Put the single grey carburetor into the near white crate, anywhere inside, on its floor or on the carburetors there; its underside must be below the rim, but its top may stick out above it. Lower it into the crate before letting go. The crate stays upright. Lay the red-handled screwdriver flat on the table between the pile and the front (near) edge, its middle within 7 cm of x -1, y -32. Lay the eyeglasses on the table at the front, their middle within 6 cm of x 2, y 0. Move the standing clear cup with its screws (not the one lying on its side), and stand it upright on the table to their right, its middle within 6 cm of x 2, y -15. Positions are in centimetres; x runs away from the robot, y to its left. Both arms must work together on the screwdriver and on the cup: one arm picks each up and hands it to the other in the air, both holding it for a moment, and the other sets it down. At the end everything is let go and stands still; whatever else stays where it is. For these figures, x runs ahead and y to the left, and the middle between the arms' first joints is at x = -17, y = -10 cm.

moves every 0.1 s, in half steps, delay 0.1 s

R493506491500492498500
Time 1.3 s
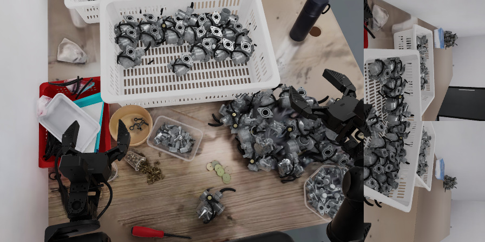C570 R582686354455525586589499546108e602717231 L445690325496524597600502504108e457722198

R486510482499484494500
R480522469497474490500
R473526460500466486500
R474534456498464486500e574470460
R472536454496464485500e573466468
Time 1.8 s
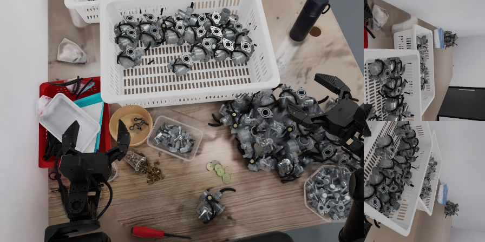C570 R574690345437528572573492567108e610714227 L445690325496524597600502504108e457722198

R476536454496464483500
R472534456498464486500
R472532456498462486500
R468532455496462485500
R470532457498464486500
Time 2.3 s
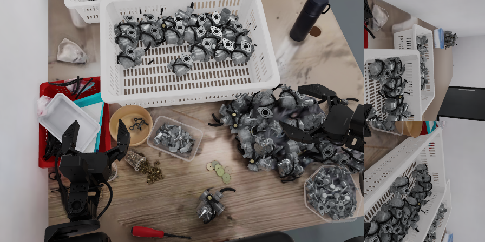C570 R565697332420539545542485589108e625706224 L445690325496524597600502504108e457722198

R468532455498462486500
R468532455498462486500
R468530455498462486500
R468530455498462486500
R470528455498462486500
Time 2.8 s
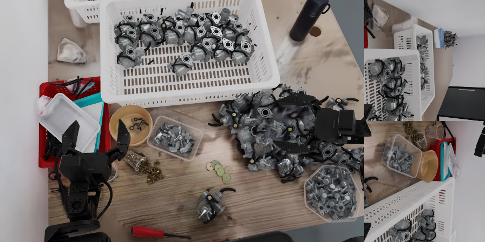C570 R557705320415550515507483598108e633700230 L445690325496524597600502504108e457722198

R468528457500462486500
R468528457500462486500
R468526457498462486500
R470526457498462486500
R468526457500462486500
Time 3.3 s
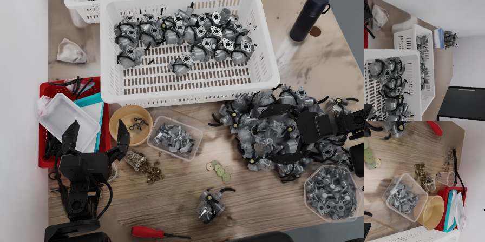C570 R550711309420559489475485596108e638694239 L445690325496524597600502504108e457722198

R468526457500462486500e520460559
R468524457500460486500e517456565
R472526458500460486500
R470526457500460486500
R468526457500462486500e482482566
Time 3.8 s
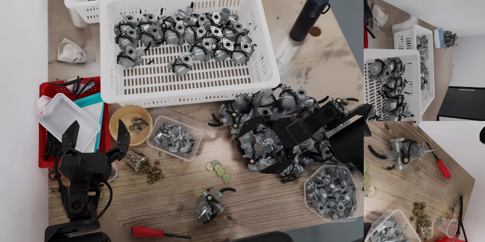C570 R542718298437568463442490581108e638688254 L445690325496524597600502504108e457722198

R465522459500462488500e478482568
R469524459500462486500
R467532459500464488500
R467532461499470492500
R477524475501482494500e487486533
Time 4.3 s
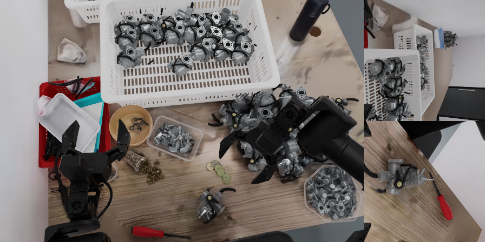C570 R535725287459573446420498559108e631688266 L445690325496524597600502504108e457722198

R486524484500492498500e505472523
R497528492
R494530487
R493524489500498498500
R495520489e504484513
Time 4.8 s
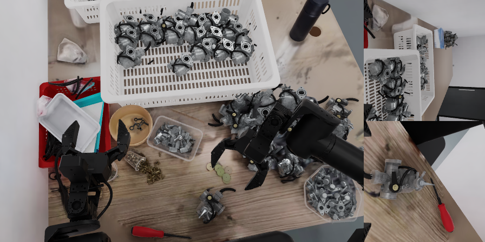C570 R532731284462574445417499556108e630686269 L445690325496524597600502504108e457722198

R495516491e506478515
R501514496
R497514493500498498500
R497514495
R497510495e501488510
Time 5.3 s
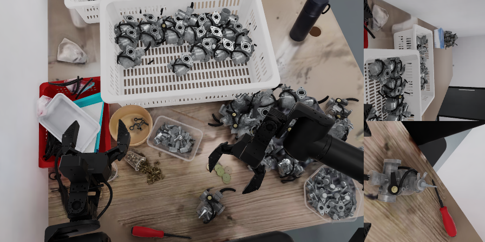C570 R531735281463574444417500555108e630684271 L445690325496524597600502504108e457722198

R498506498e503486508
R504502503
hold
hold
R488520484
R475540466500502500500
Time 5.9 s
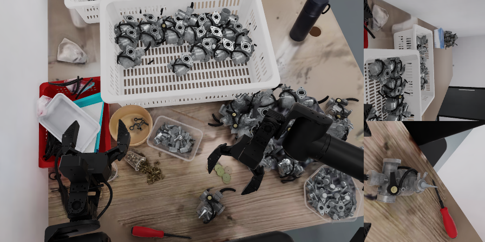C570 R529738280462575445417499556108e630685271 L445690325496524597600502504108e457722198

R469546451498504500500
R477534460
R484528469
R485526476
R487524478
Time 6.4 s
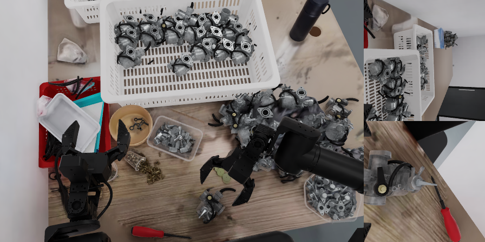C570 R524745273462575446418500557108e628688269 L445690325496524597600502504108e457722198

R490520482
R492518485
R494516487
R493514489
R493512489
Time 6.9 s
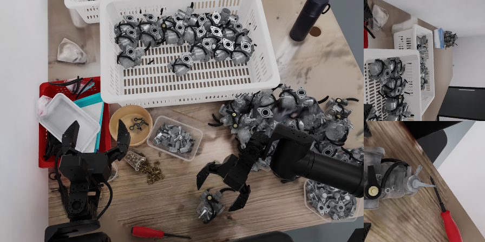C570 R522749270462574445418500557108e627690268 L445690325496524597600502504108e457722198

R493512489
R495512489
R497508493
R501504496
R500502498
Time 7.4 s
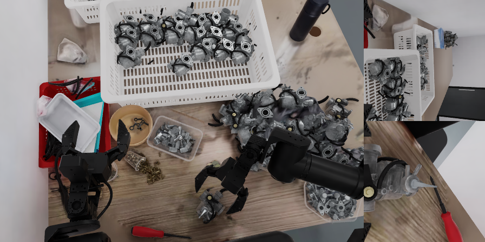C570 R522751269462574445418500557108e626691268 L445690325496524597600502504108e457722198

hold
R500500498500500500460
R500500498500500500460
R500500500500500500460
R500500500500500500460
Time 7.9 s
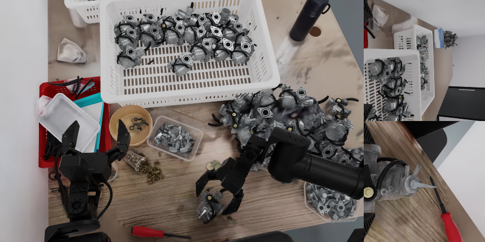C570 R522751268462574445418500557084e626691268 L445690325496524597600502504108e457722198

R500500500500500500460
R500500500500500500460
R500476502500502502460
R499454504
R499420522500514502490
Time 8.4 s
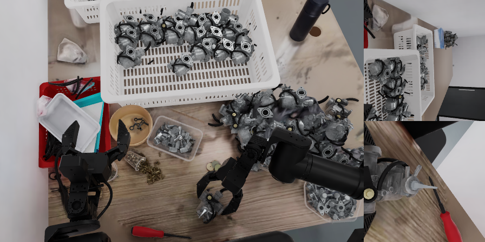C570 R522748268461574445419500558084e628689268 L445690325496524597600502504108e457722198

R496398542499526504490
R498390558501534506490
R499394561499538506490
R501396563499540504490
R501396561499540504490
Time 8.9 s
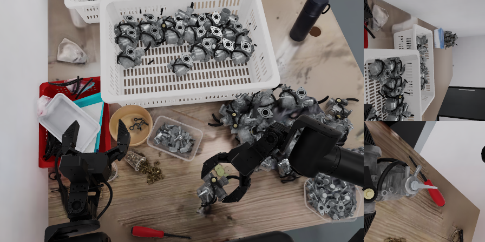C570 R521723281444571457440501580084e635681268 L445690325496524597600502504108e457722198

R500406555501534504490e510488497
R499416548503528505490e502498500
R497450524501516504490
R497480508
R498494500
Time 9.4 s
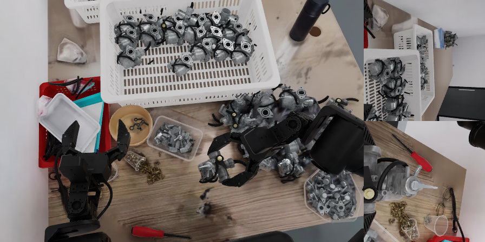C570 R522708290435570470458500591084e637678268 L445690325496524597600502504108e457722198

R498496500
R498496500
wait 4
R496498512500502502490e498502500
R488494541503510507490e491506505
R480488584505522509490e484512510
R474482626506532513490e473518518
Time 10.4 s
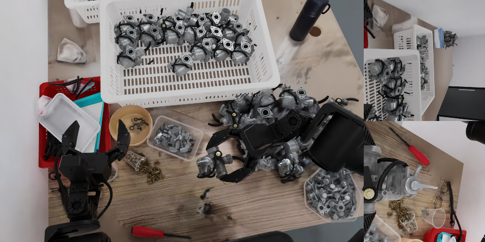C570 R518706301429567478467496594084e633681270 L445690325496524597600502504108e457722198

R473476664510542516490e464522523
R477472691510550518490e456524528
R486468708507556519490e449522533
R499470722505560521490e440520536
R512476724503562519490e434518539
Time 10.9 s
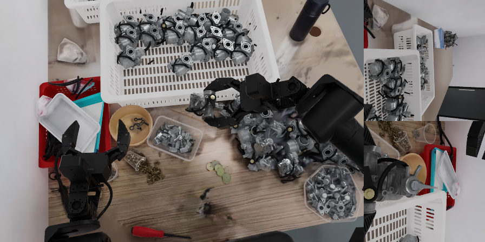C570 R514700346418556515510488599084e623685276 L445690325496524597600502504108e457722198

R525488720500564516490e427514542
R535500705496564516490e421508541
R540516686492562511490e419504541
R540534659489558507490e417496541
R536544632487552504490e418490537
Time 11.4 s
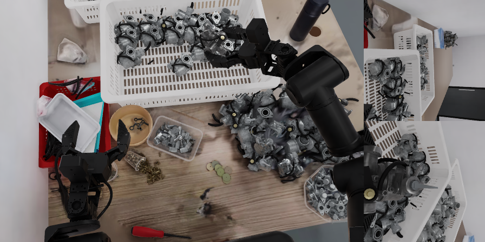C570 R523704396434550557563495577084e604687286 L445690325496524597600502504108e457722198

R529556605486548502490e419486533
R523562580484544498490e421482529
R512564554483536493490e428478526
R505558535483530493490e434476521
R501550520487524492490e445478516
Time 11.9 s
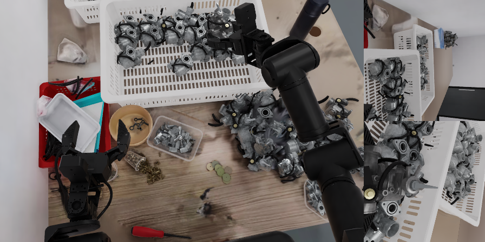C570 R530721415460561569587501549084e587684292 L445690325496524597600502504108e457722198

R499540508489518492490e456482510
R499530504491512493490e467486507
R498514502495506495490e479490505
Re493496503
R501496504
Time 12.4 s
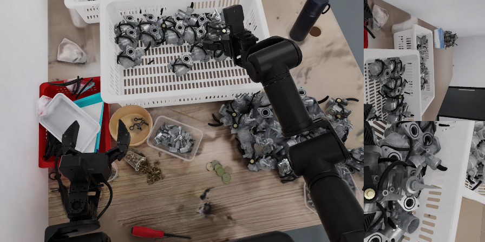C570 R529728416470567568591500541084e578681294 L445690325496524597600502504108e457722198

R503496505
R502496502
R500494502
R500494502
hold
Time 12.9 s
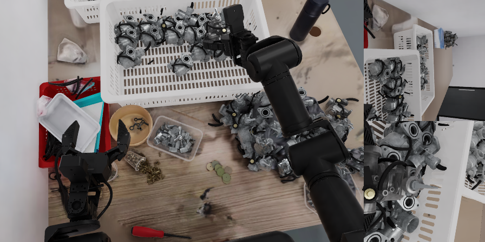C570 R529728416470567568591500541084e578681294 L445690325496524597600502504108e457722198

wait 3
R502510502
R501518504
R499524504
R498520502
R496516501
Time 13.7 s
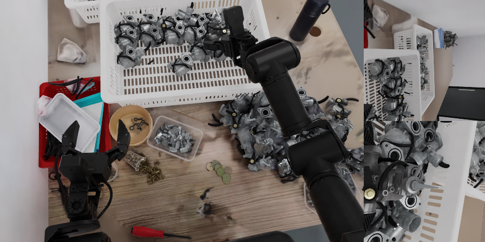C570 R530731417470567568591499540084e578680295 L445690325496524597600502504108e457722198

R498516502
R496518501e508494503
R498514502e510494503
R506506503
R504502501
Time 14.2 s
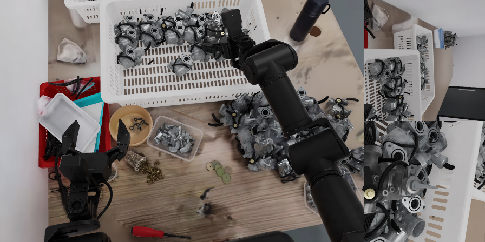C570 R529734418470567568591499541084e578679295 L445690325496524597600502504108e457722198

hold
hold
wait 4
R500500500500500500520
R500500500500500500520
R504482488500500500517
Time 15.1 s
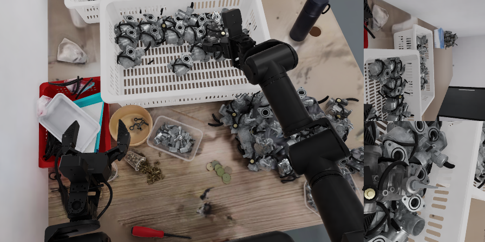C570 R529734418470567568591499541093e580680295 L445690325496524597600502504108e457722198

R509466477500500500509
R511438463502496502500
R509422451504492503500
R505408448508486503500e564514487
R500410445508482503500e562504489
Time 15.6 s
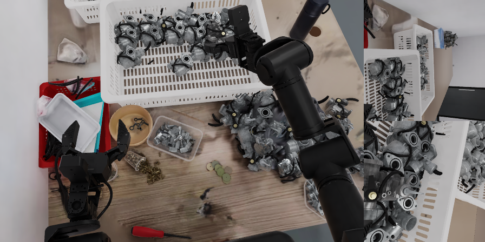C570 R530717408464564568589501546103e588684292 L445690325496524597600502504108e457722198

R505422454508484501500
R500432460506488503500
R501466476502494502500
R503490492
R504508499
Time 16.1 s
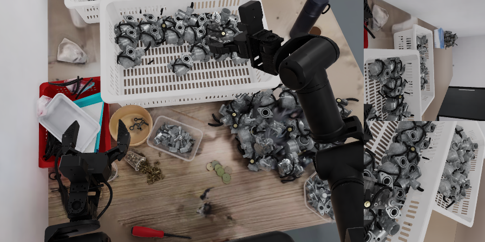C570 R530703400458561567584500554103e596684291 L445690325496524597600502504108e457722198

R502506498
R502504498
R502506498
R500504498
hold
hold
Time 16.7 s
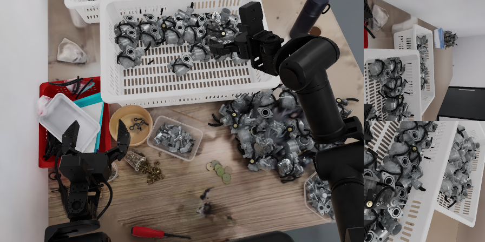C570 R530704400458561567584500553103e596684291 L445690325496524597600502504108e457722198

hold
R492498497502498498500e500500500
R469494488505494497500e498500502
R435488473509488495500e496498501
R402484454513480494500e493498503
R374482432517474492500e492498503
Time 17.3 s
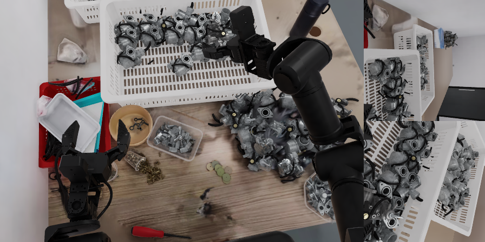C570 R519702395454559567580495560103e595684291 L445690325496524597600502504108e457722198

R354490404518470490500e490498503
R340502372516466490500e487498504
R339516340513462492500e488500502
R348534309509458493500e490502501
R365554283505458493500e492502501
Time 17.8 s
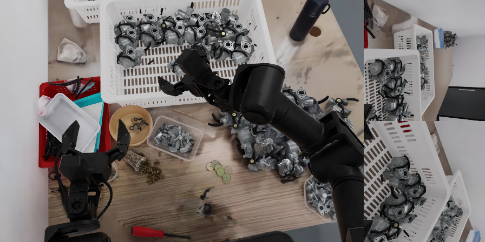C570 R478706355437555556556482581103e593685291 L445690325496524597600502504108e457722198

R393570262499460492500e492502501
R425584247493460489500e492502499
R460590244490462488500e496502499
R494590249486464486500e498502500
R526588263482468483500e498502498
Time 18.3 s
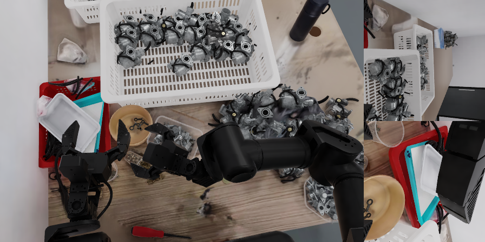C570 R465724298429563532529485595103e591685291 L445690325496524597600502504108e457722198

R549578285482472483500e500502498
R565566311482478481500e502502498
R571554340482482481500e502502498
R564540374486484486500e502500500
R553528411490490488500e504500501
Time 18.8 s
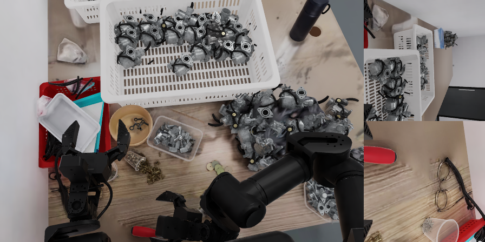C570 R480740253436576508510498599103e591686290 L445690325496524597600502504108e457722198

R535516451495494491500e502500500
R515506482e500498500
R503500496
hold
hold
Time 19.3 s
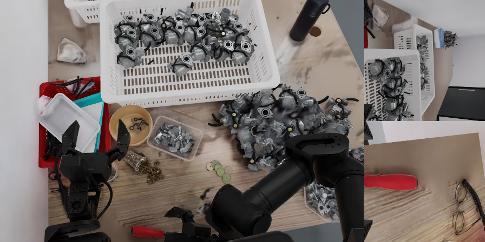C570 R484742247439579505508500600103e591687290 L445690325496524597600502504108e457722198

hold
R490514503500504500463
R481526505500506500463
R481530503500506500468
R484524500500504500483
R488520498
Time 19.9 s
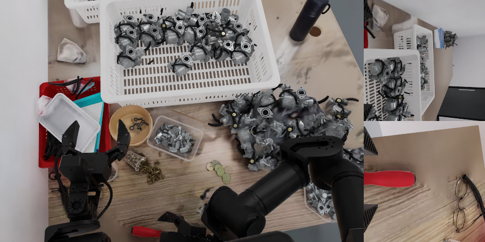C570 R480746248438578508511499599066e589689289 L445690325496524597600502504108e457722198

R490516499
R490514501
R490514499
R492514499
R492514499
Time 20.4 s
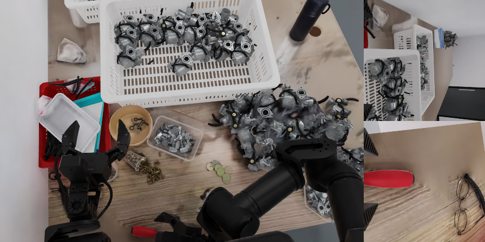C570 R478750249439579508511499599066e587690288 L445690325496524597600502504108e457722198

R494510499
R498504500
hold
hold
hold
R500502498498500500460
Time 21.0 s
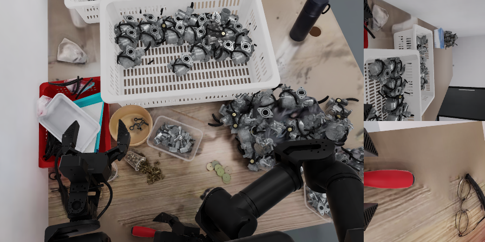C570 R477750249439579508512499599066e587691288 L445690325496524597600502504108e457722198

R500502498498500500460
R500502500500500500460
R500500502500500500462
R500500500500500500473
R500500500500500500477
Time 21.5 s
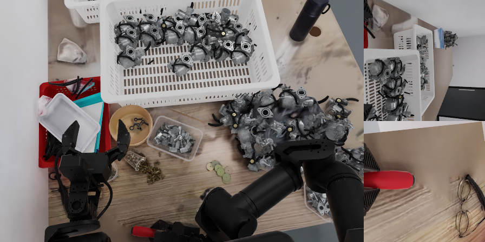C570 R477750249439579507511500599024e587690288 L445690325496524597600502504108e457722198

R500500500500500500477
R500498500500500500477
R505480505
R511462508
R529454522502494502490
R546458533502488502490
R547468537502490500490
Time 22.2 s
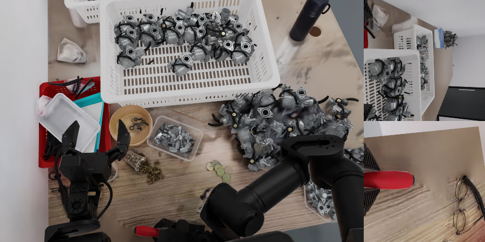C570 R483744251439579503507501600024e593685290 L445690325496524597600502504108e457722198

R549474537504490501490
R558480535502486500490
R563482541502486500490
R563482543504488503490
R564482544504488501490
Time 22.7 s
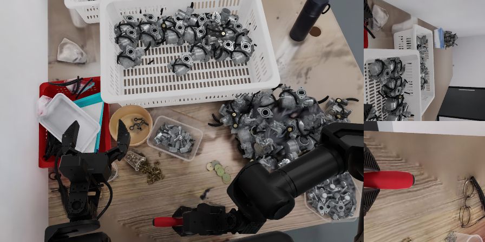C570 R498739259438578496495501600024e613673291 L445690325496524597600502504108e457722198

R565482540502488500490
R563482541502488500490
R565484542502488500490
R565484542504488501490
R565484540502488500490
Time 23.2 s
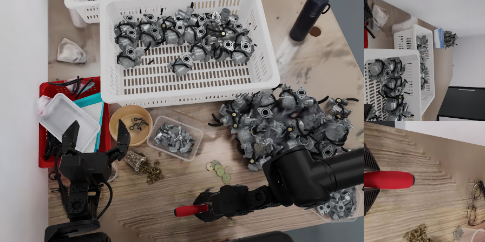C570 R516736268439579487481501598024e634660280 L445690325496524597600502504108e457722198

R564484535502488500490
R559486537502490500490
R539490524502494500490
R531492523502494500490
R530492518500492500490
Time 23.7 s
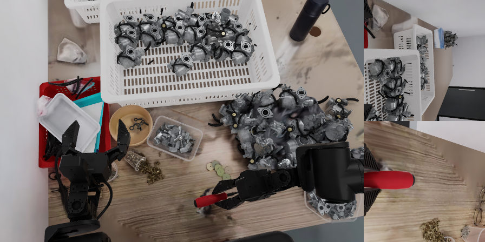C570 R527733273440578482472500596024e645653269 L445690325496524597600502504108e457722198

R529494522
R522494517502496500490
R518494513
R514496512500498500490
R513496510500498500490
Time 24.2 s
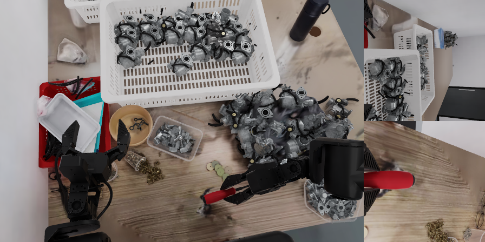C570 R532732277441579480469501595024e649651264 L445690325496524597600502504108e457722198

R513496510502496500490
R513496510
R511496510
R507498507
R501498504
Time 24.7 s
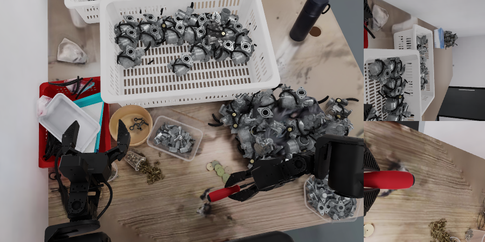C570 R535731279442579480467500595024e650650262 L445690325496524597600502504108e457722198

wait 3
L506502501500502500500e500500500
L522504501500508502500e498500498
L546510501497518504500e495498495
L571518498495526505500e493498493
L590524495495534507500e491498491
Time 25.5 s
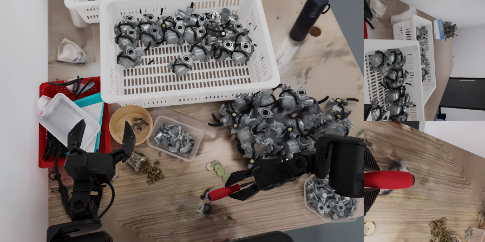C570 R535731279442579480467500595024e650650262 L453691325506525597600504493108e456722197

L607532487493540509500e490498486
L619542475490544511500e488496486
L629546460488550510500e488496484
L633554444486554512500e488496482
L629560430484554512500e488494482
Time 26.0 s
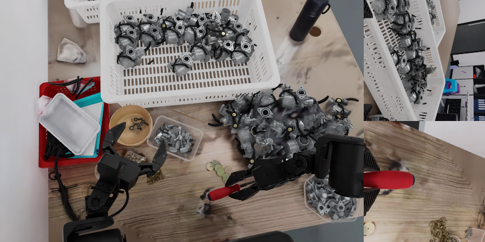C570 R535731279442579480467500595024e650650262 L483701317541535584587511453108e453721194

L625564415482554512500e487494480
L613566405480554511500e486494482
L602564395480552511500e488494482
L584560393480548511500e488494482
L570552395480544511500e490494484
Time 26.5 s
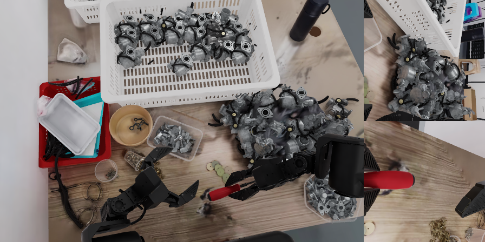C570 R535731279442579480467500595024e650650262 L510716292568553550555508417108e450720190

L554544405482538510500e492496489
L542536419485532506500e493496489
L525528437489522507500e493496489
L514518462493512505500e497498493
L508506483496506501500e498500498
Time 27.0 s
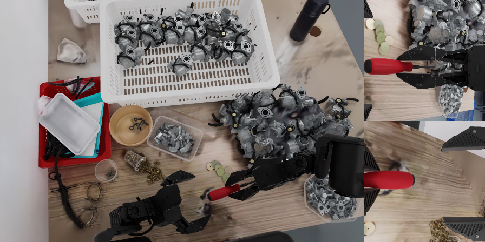C570 R535731279442579480467500595024e650650262 L518725274574562527534501406108e449719187

L503500496
hold
hold
hold
L514512504500500500460
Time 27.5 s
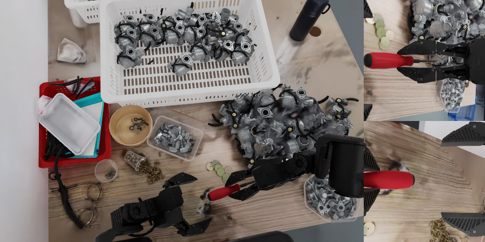C570 R535731279442579480467500595024e650650262 L519724273574562526533500406108e449719187

L525522510500500500460
L527522510500500498460
L521516507500500500465
L518514505500500500482
L515510506500500500491
